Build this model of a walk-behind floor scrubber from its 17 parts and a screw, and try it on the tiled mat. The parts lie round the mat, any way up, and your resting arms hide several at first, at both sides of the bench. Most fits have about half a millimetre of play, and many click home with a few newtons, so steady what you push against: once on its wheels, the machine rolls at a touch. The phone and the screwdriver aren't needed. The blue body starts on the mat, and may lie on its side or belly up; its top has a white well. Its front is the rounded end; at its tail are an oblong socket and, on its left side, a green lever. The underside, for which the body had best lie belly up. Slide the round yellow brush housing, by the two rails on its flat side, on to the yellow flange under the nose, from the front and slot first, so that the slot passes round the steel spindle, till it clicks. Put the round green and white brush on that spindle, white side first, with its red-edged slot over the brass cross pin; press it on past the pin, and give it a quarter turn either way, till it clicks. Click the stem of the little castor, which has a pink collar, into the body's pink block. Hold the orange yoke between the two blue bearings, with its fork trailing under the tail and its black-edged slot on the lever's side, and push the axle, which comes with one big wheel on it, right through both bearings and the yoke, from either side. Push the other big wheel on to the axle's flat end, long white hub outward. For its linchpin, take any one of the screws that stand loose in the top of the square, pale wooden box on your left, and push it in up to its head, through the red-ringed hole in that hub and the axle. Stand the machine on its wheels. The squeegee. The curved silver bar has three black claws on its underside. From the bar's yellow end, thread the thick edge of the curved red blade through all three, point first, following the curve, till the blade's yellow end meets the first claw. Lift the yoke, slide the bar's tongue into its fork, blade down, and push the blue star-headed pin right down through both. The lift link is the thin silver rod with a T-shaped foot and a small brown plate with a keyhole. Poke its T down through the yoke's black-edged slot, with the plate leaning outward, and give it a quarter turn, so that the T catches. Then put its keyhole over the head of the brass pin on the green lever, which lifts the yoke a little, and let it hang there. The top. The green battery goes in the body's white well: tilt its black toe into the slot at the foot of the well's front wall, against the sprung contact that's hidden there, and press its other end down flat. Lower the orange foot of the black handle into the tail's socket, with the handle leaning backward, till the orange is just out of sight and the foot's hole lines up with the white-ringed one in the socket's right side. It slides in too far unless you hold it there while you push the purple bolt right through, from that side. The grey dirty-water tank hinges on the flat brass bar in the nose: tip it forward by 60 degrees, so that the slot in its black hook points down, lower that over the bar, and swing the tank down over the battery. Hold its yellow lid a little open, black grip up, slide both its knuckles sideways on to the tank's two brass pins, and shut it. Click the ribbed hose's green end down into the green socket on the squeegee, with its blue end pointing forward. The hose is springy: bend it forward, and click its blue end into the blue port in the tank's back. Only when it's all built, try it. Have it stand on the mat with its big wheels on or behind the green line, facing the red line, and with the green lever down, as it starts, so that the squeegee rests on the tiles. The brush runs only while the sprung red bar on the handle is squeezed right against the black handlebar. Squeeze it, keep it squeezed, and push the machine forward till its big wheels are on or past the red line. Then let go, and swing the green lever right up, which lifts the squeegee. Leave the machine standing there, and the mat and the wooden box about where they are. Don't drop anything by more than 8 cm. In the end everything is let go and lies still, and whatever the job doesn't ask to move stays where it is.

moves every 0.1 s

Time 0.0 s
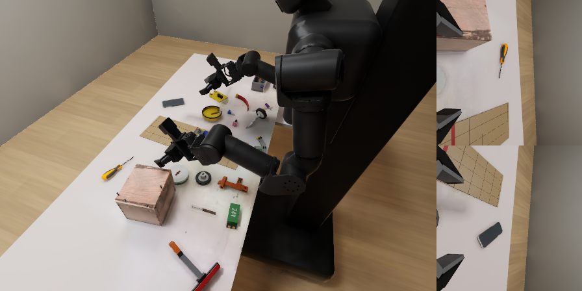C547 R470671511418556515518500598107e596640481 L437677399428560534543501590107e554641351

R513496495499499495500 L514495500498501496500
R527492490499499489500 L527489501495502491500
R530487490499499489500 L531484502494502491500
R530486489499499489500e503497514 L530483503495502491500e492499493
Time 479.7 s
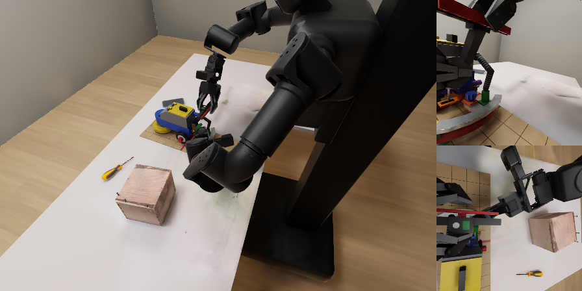C547 R482661448478586454409499541050e546592532 L478682445493527596519595475000e502613330

L490487504
L489487504
L488488505
L487490505
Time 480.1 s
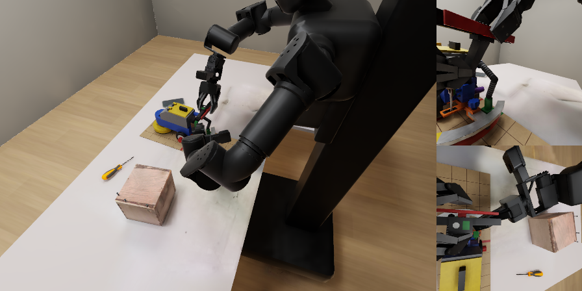C547 R482661448478586454409499541050e546592532 L475678446493526596519595475000e501612330

L487491506
L487491506
L487492506
L486494506
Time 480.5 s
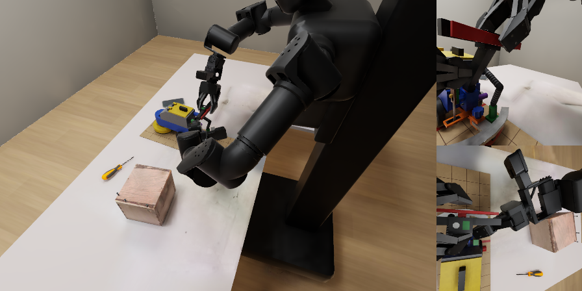C547 R482661448478586454409499541050e546592532 L471675448493526596519595476000e499611332

L486495506500501500500
L486496505
L489497504499499498500e499502505
L493498502498499496500e501502502
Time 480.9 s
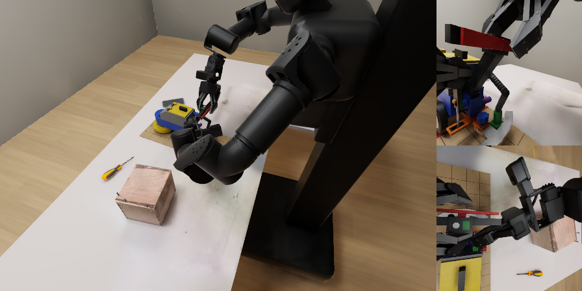C547 R482661448478586454409499541050e546592532 L467674450495527596521594474000e497612334

L496498501
L496499501
L499499499502499505500
L503499497505499511500
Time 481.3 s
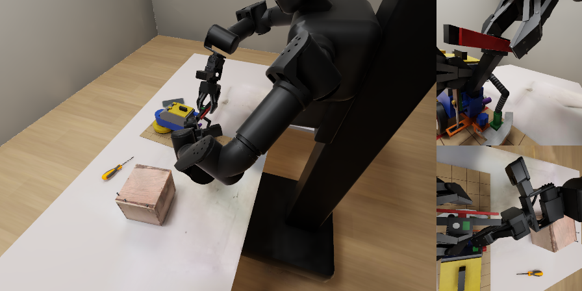C547 R482661448478586454409499541051e546592532 L467674450493525597517596476000e498612334

L505498488505500510500
L506499481503500506500
L503498476
L504497477
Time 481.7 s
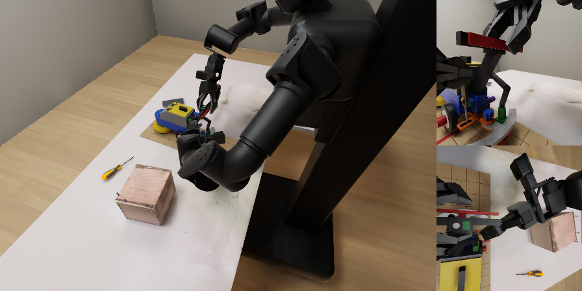C547 R482661448478586454409499541051e546592532 L469672443491520598509598480000e501611328

L502496480
L501497489
L501498491
L502497491
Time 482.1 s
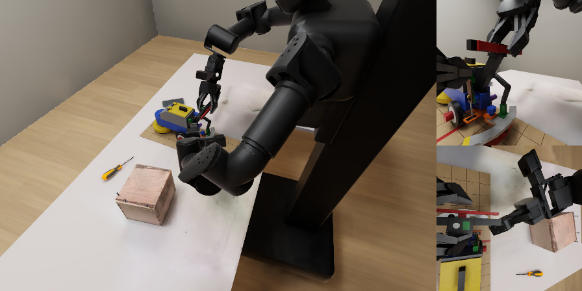C547 R482661448478586454409499541051e546592532 L469671438491521597509598480000e502608324

L501498490
L501498492
L501499492
L501499492
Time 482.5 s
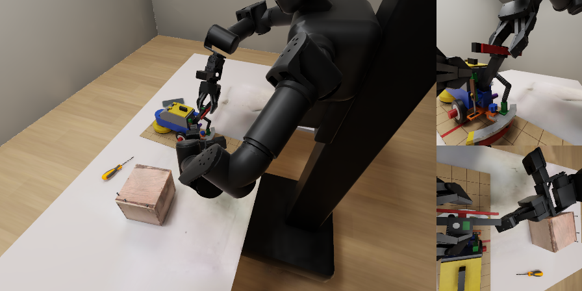C547 R482661448478586454409499541051e546592532 L469671434491521597509598480000e503607322

L501498492
L501498494
L501499497
hold
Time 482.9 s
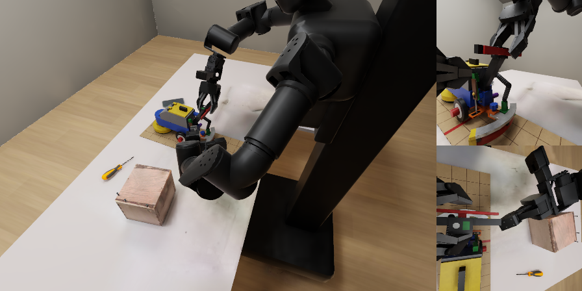C547 R482661448478586454409499541051e546592532 L470670432491521597509598480000e503605320

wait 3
L500498491
L501496483
R498500501 L501498483499500500540
R496500502 L501498488499500500540
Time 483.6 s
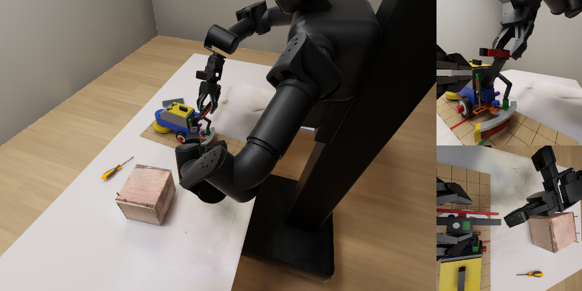C547 R482662448478586453409499541051e546592532 L470669427491521597509598480019e504603317

R498491507 L501498490500500500540
R501482511 L501498490500500500521
R502473515 L501499494500500499509
R503472515 L501500498
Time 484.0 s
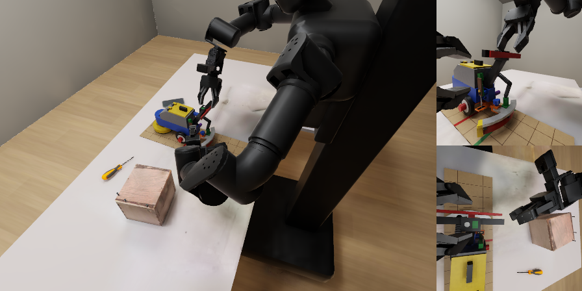C547 R483655453479586453409500541051e548588535 L470668424492521597509597480049e505601315

R501475513
R501480511
R501483509
R500486507
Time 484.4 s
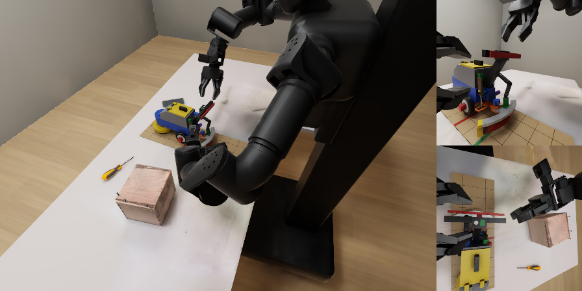C547 R485648456479586453409500541051e551584538 L470668424491521597509597480050e505601315

R500488506
R500490505
R500492505
R500492505
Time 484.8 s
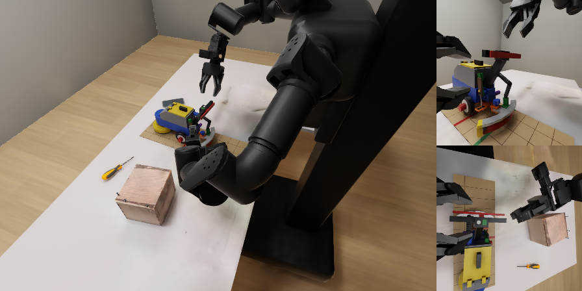C547 R486644458479586453409500541051e553582539 L470668424491521597510597480050e505601315

R500492505
R499492504
R499494503
R498496502
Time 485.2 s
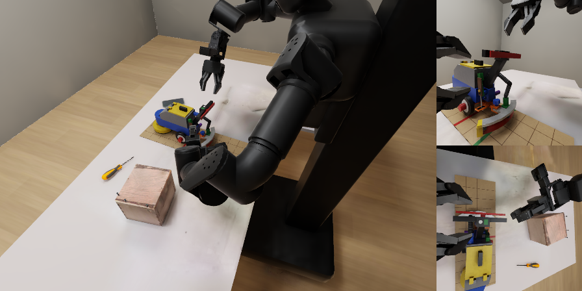C547 R486642459479586453409499541051e553581540 L470668424491521597510597480050e505601315

R499498501
R499498501
R498498501
R498499502
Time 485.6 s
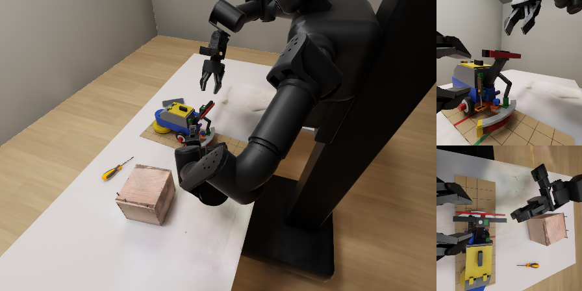C547 R486642459479586453409500541051e553581540 L470668424491521597510597480050e505601315

R498499502
R498498502
R498498501
R498499501
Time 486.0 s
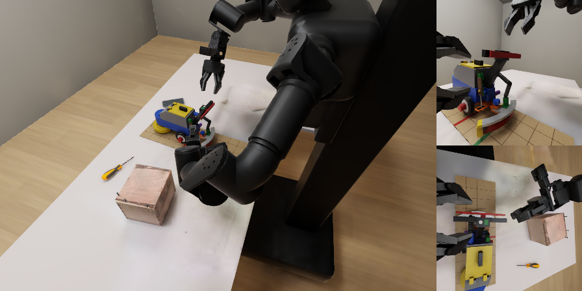C547 R486642459479586453409500541051e553581540 L470668424491521597510597480050e505601315

R498499501
R498498501
R498498501
R498499501
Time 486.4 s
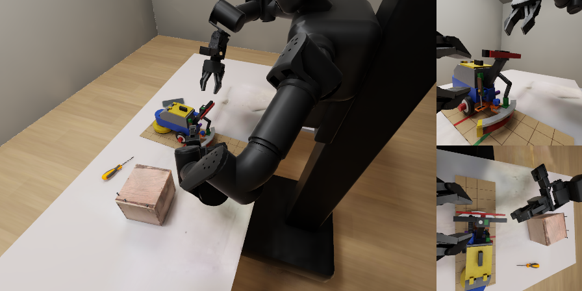C547 R486642459479586453409500541051e553581540 L470668424491521597510597480050e505601315

R498499501
R498498501
R498498501
R498499501
R498499501
R498498501
R498498501
R498499501
R498499501
done
